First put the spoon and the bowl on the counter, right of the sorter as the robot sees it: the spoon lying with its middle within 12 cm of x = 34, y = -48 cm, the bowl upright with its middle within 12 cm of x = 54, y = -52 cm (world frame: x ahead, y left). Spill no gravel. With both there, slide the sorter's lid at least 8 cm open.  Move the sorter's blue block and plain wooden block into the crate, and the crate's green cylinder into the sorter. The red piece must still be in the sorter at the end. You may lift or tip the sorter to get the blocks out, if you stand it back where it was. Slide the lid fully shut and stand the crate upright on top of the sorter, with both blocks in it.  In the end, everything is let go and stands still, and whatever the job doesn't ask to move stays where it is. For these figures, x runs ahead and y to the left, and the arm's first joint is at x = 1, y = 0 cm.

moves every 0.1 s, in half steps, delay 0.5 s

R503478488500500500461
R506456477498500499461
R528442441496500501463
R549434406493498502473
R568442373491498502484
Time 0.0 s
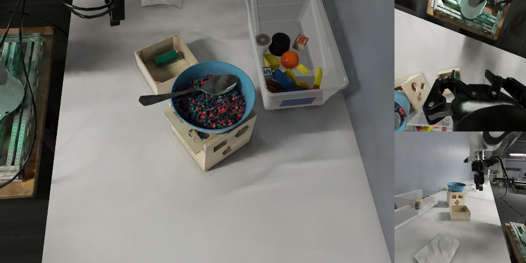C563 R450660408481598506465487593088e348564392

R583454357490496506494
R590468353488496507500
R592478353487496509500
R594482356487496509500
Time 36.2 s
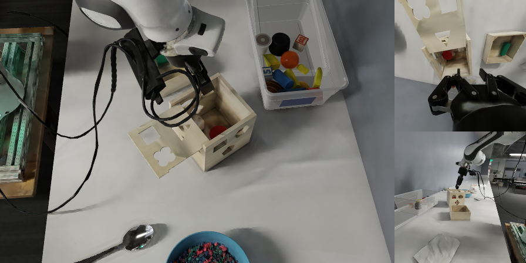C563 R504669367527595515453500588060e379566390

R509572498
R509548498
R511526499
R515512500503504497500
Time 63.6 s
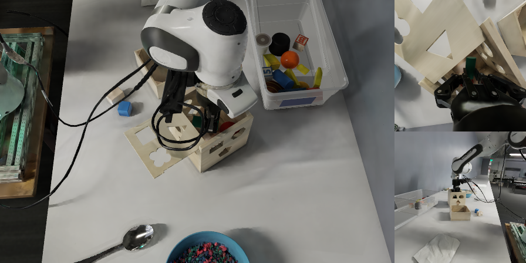C563 R509695353497600500511500599027e407580389

R506508502
R504508501
R501508502
R499506502
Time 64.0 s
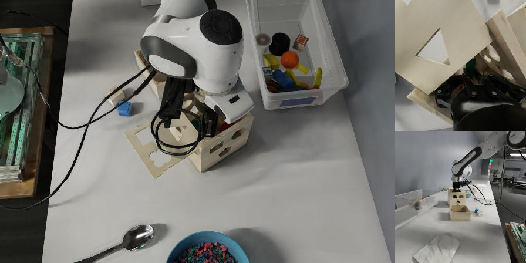C563 R508700353497600500511500599027e409581389

hold
hold
hold
R500496500
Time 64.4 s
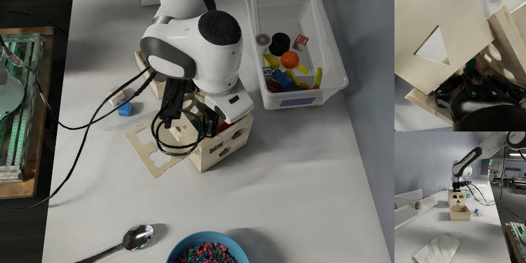C563 R509701353499600500511500599027e409581389

R499496502
R499496502
R499496502
R499496502
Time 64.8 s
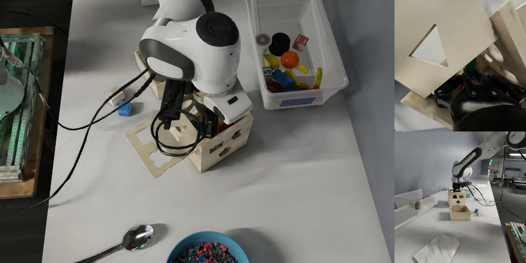C563 R509702353500600500511500599027e409581389

R500496500
hold
hold
hold
R498500501500500500514
R498500501500500500508
R498500501500500500508
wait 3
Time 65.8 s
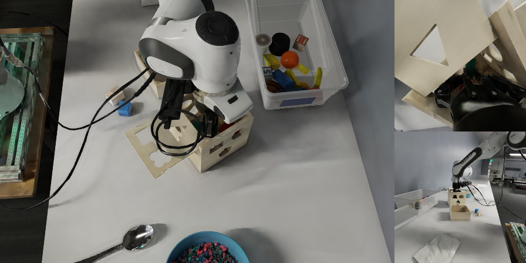C563 R509701353500600500511500599027e409581389

hold
hold
hold
hold
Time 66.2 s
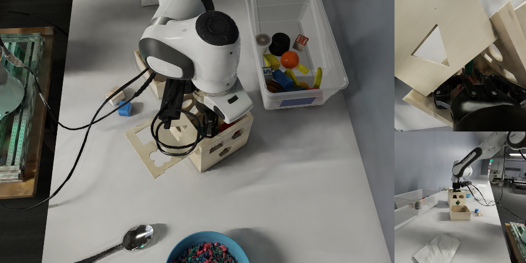C563 R509701353500600500511500599035e408581389

R493476502
R489450503
R489422503
R487402503
R485394500
R487392494496500505500
R485394486496498507500
R483396479493496509500
R450414449491480510500
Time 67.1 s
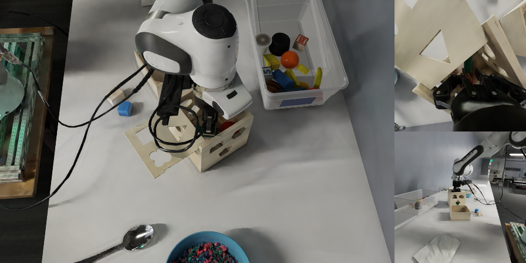C563 R509695354502600501511499599035e405579389

R417430423490462514500
R382454399491446516500
R361474387491438516500
R351490386493436517500
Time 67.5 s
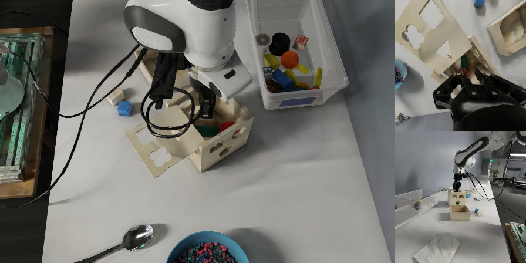C563 R507680355503600503510497599035e398574389

R351498393493436517500
R359508403493438517500
R369516412492442514500
R397532430493454511500
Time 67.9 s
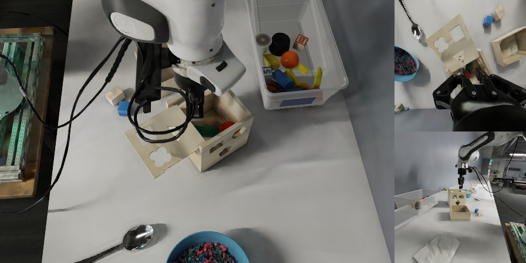C563 R497670346498600500491499600035e390570387

R424548444494464507500
R454554463493478504500
R473554476493486502500
R490534483494492500500
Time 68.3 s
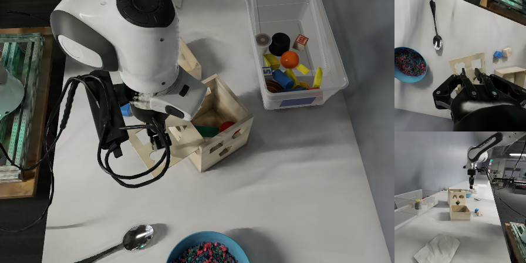C563 R477670330491600497460499592035e381567385

R499516481492496500500
R504502476492498500500
R507496475492498500500
R507494475492500500500
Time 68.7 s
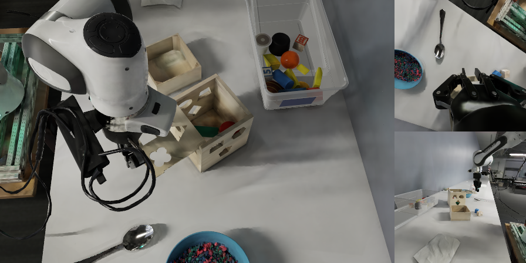C563 R464677325488599496445497584035e376566384

R505494474492500500500
R504496478494500500500
R502496484
R503498488
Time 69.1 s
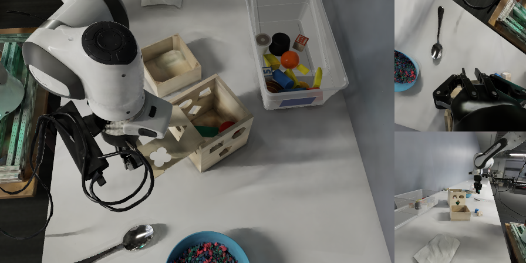C563 R463681326489599496444497583035e376566384

R504498493
R505498495
R505500497
R504502499
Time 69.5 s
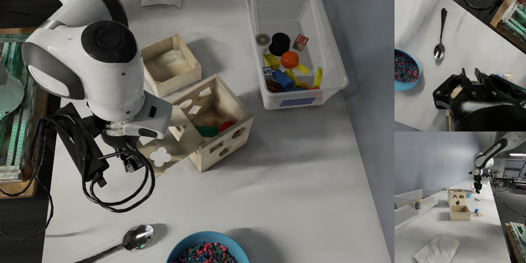C563 R463681324489599493443499582035e376566384

hold
hold
hold
hold
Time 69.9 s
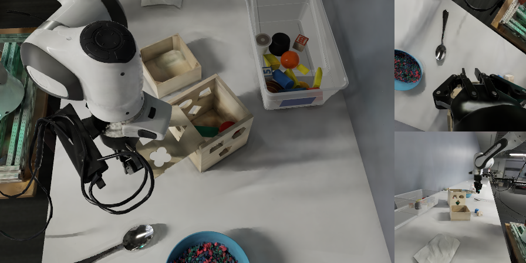C563 R463680322489599492443500582035e376566384

hold
R499498504
R499498504
R499498504
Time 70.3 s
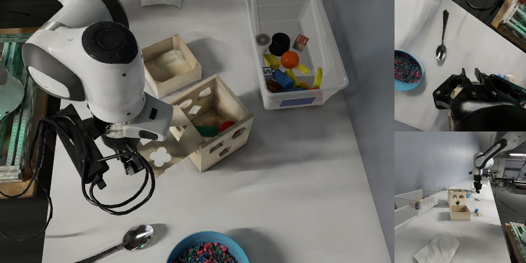C563 R464681322489599492443500582035e377566384

R516498517
R534498528
R553498541
R563500549
R569502550
R571504551
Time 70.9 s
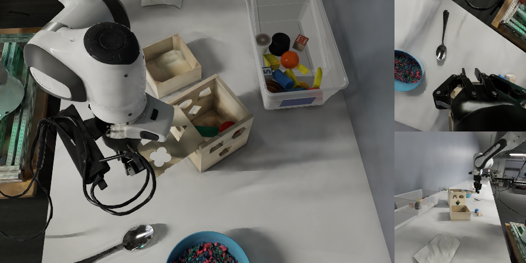C563 R464681322489599492443500582035e377566384

R573504551506502502500
R573504553506502502500
R573504553506502502500
R573506551506502502500
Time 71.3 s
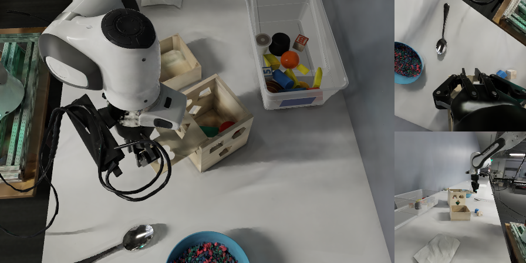C563 R471680327489599490443502582035e380567385

R566506547506504502500
R559506541506504502500
R540504530506502502500
R524504519506502500500
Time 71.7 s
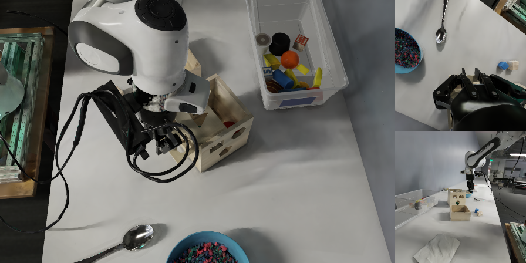C563 R480680334489599490442502582035e386569386

R511504511506502500500
R504504507506502500500
R502502509506502500500
R502502509506502500500
